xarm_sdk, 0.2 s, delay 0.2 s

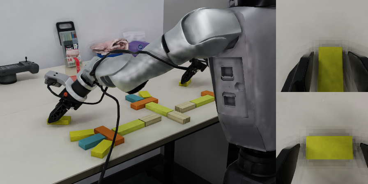R 399 -244 22, 50 27 -82, 46 -89 -2, 75. L 399 279 18, 47 51 -72, 73 -68 0, 43. Camera -393 630 386, 73 -60 -34, -63 -77 0
right.set_servo_cartesian([398.9, -244.5, 22.0, -178.9, -34.5, 26.7])
right.set_gripper_position(777)
left.set_servo_cartesian([399.5, 278.6, 18.4, -179.7, -43.9, 47.1])
left.set_gripper_position(442)

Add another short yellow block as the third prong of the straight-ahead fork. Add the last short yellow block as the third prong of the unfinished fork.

right.set_servo_cartesian([397.9, -244.1, 14.1, -178.6, -34.4, 26.4])
right.set_gripper_position(366)
left.set_servo_cartesian([400.1, 281.8, 13.9, -179.1, -44.2, 46.3])
left.set_gripper_position(0)
